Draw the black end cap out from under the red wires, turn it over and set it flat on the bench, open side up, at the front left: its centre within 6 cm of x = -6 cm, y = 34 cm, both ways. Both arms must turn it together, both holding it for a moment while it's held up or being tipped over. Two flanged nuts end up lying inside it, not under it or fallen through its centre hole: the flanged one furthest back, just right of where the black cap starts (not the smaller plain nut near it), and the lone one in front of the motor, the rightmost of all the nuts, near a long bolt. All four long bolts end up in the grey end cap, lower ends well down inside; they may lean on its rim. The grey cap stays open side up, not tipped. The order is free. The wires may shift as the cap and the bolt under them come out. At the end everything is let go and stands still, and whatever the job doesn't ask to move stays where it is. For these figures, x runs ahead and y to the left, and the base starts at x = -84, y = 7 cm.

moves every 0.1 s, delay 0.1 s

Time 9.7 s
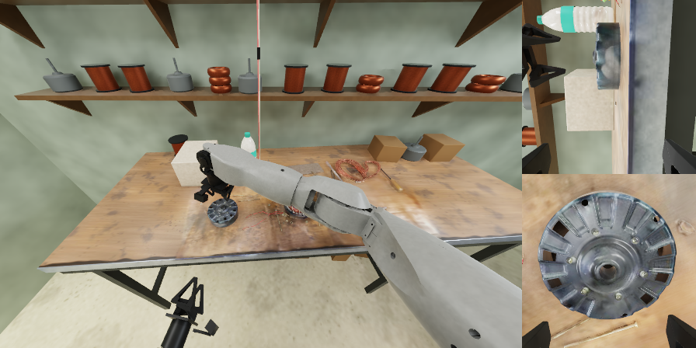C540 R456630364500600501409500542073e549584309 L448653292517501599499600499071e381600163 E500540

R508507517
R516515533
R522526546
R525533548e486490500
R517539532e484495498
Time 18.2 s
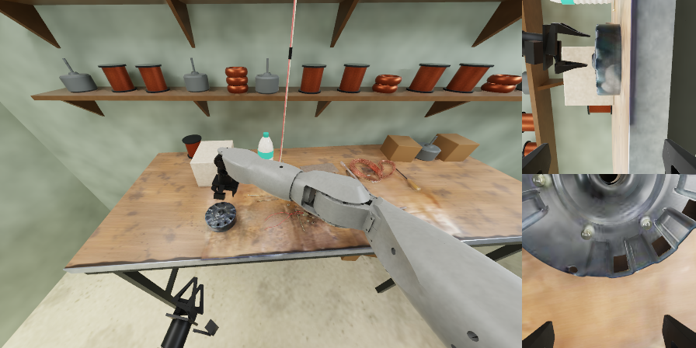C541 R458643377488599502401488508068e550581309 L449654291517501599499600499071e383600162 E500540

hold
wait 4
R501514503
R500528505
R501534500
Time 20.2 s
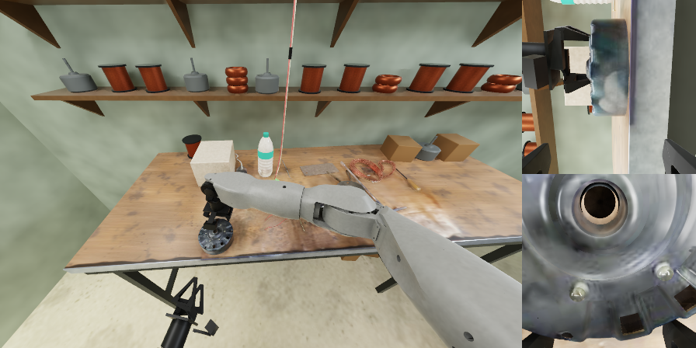C541 R457654350497600502401497511069e558589308 L449654291517501599499600499071e383600162 E500540

R499503467499499498500
R501488484
R504473500
R517462500501501508493
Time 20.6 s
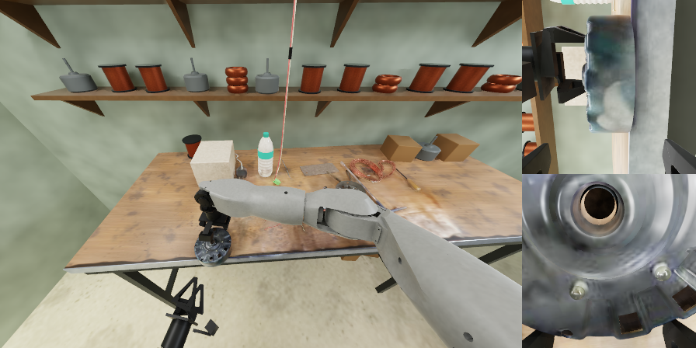C541 R456654339500600501401500510069e560591307 L449654291517501599499600499071e383600162 E500540

R530454495503502516493e566482509
R548458483503502522486e595490501
R554467481503502521490e597498493
R549470479503502520495e588503487
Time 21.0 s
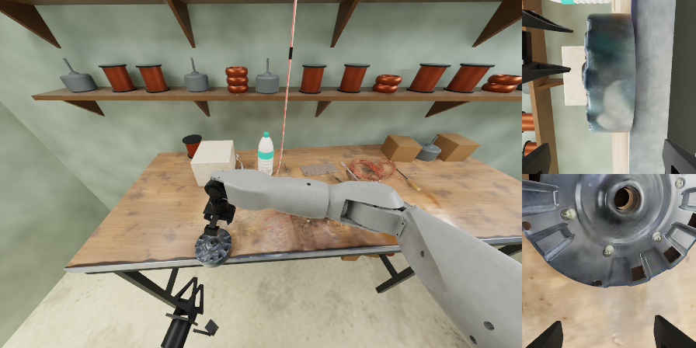C541 R463640337486599502402486510054e576587309 L449654291517501599499600499071e383600162 E500540

R547470475503501520493e586507481
R538475478503501517493e569506482
R539477478503501517500e568508477
R532483484502501512500e552506480
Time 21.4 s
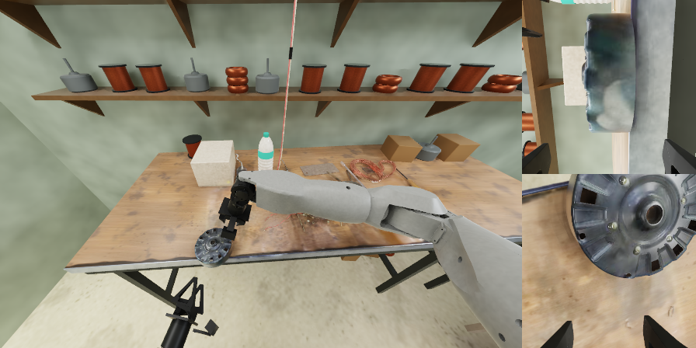C541 R474632331467594504406467511044e598588306 L449654291517501599499600499071e383600162 E500540

R530485486501501511495e547506479
R527486487501502511495
R517493492501501506500
R508499495
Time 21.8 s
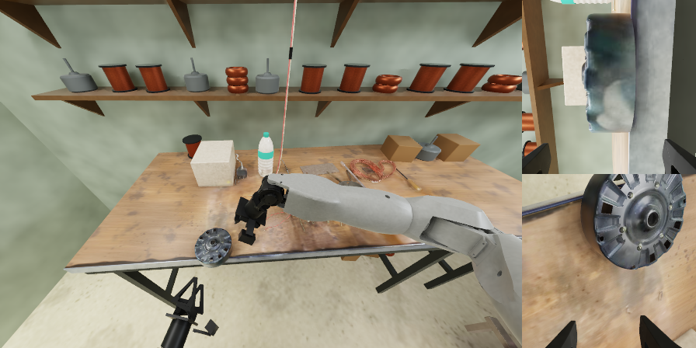C541 R483626327454588507412453511040e614590299 L449654291517501599499600499071e383600162 E500540

hold
R498499499
hold
hold
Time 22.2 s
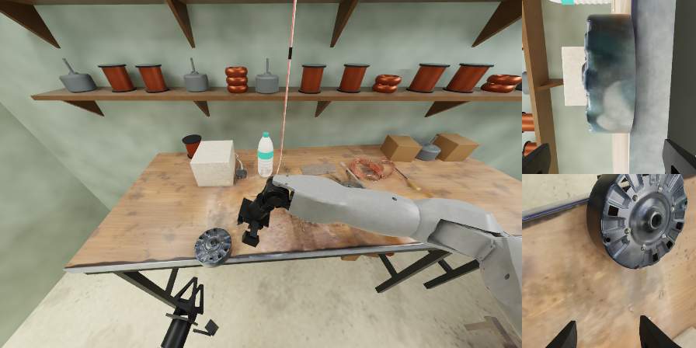C541 R486625325453588507413452511040e617590298 L450654291517501599499600499071e383600162 E500540

hold
L504502513
L507503526500501499500
L507501536
L504498537e503522526
L505498530e501518523
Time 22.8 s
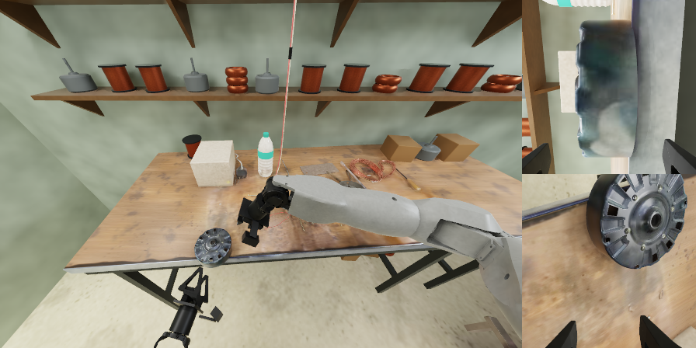C541 R486625325453588507413452511040e617590298 L452655300518501598500600499071e384607167 E500540

L503499525
L500498516501499501460
L499500507501499500460
L500501500500500500460
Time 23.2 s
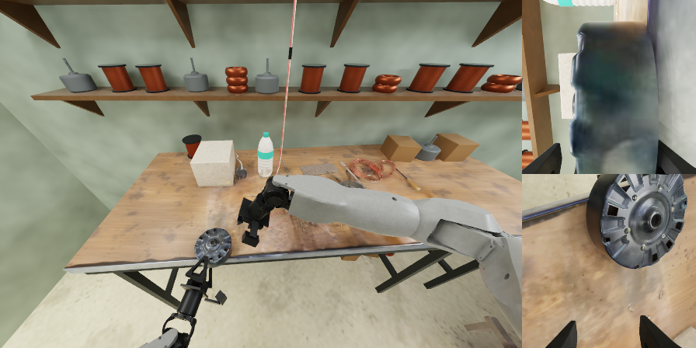C541 R486625325453588507413452511040e617590298 L453654308517500598500600500050e385612173 E500540

L500502499500500500460
L500501499500500500460
L500501499500500500460
R500499500500500504500 L500490499
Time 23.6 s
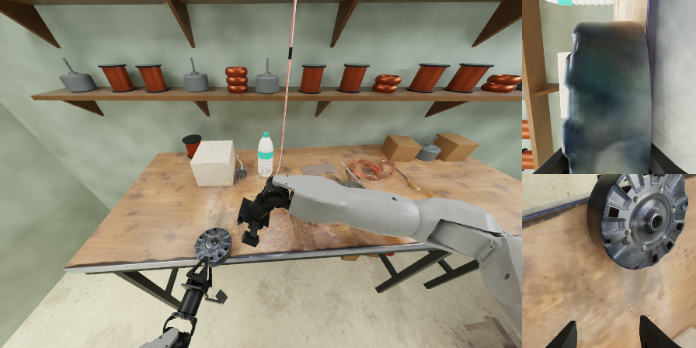C541 R486625325453588507413452511040e617591297 L453654308517500599500600500044e385612173 E500540

R500498500501501507500 L500478500500500499490
R503500500501501510500 L502466504498500486490
R506501501501501511500 L503456509498501474490
R506501501501501512500 L504453511498501465490e505502493
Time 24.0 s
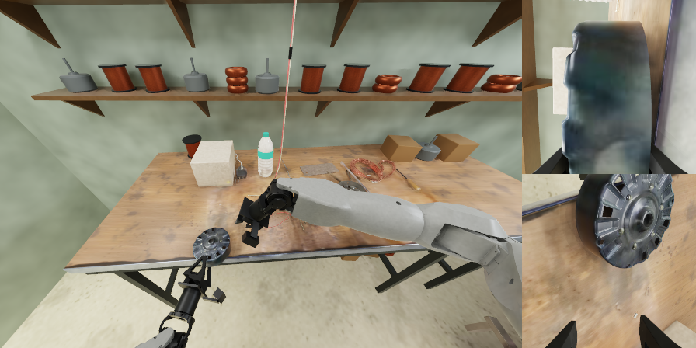C541 R484624326443582509419442511040e620593295 L452649308517504599512599494044e384610172 E500540

R505502500501501513500 L505457510497500462490e511508491
R503502499501501514500 L505466508495500460490
R504503499501501514500 L504469508496500460490
R503504500501501514500 L503472508496499460490
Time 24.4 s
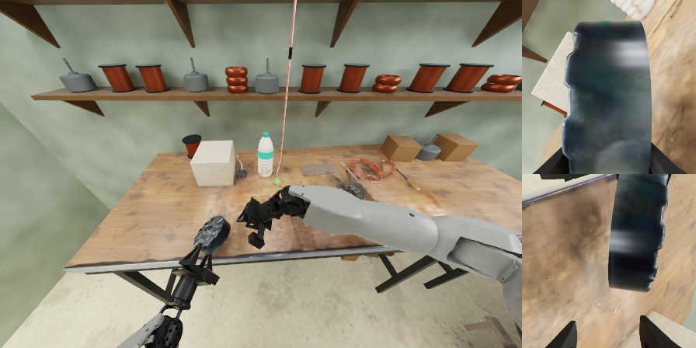C541 R484624327428569512432427510040e627598288 L453637313518504598561578486044e388613168 E500540

R502504500501501514500 L503474508496499461490
R499506501501501514500 L503474508497499461490
R497508501501501513500 L502473508497499460490
R492512502501501510500 L501473508497499461490
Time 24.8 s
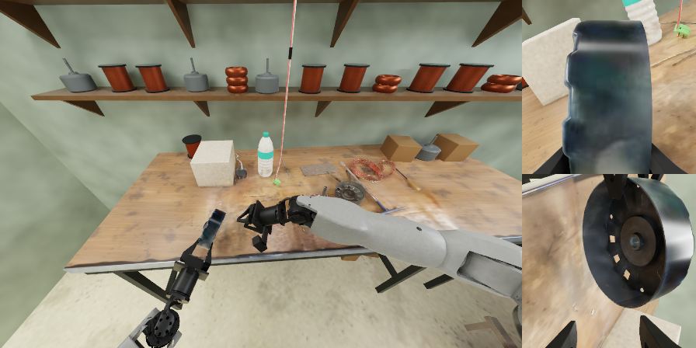C541 R483623326415552514449414507040e631603281 L454631315518504598593532482044e397620164 E500540

R489515503500501508500 L502475507497499462490
R488515503500501505500e489517495 L502476507498499464490e535523495
R486513500e487515498 L502477507498499466490e536523496
R488510499 L501480506499499474490
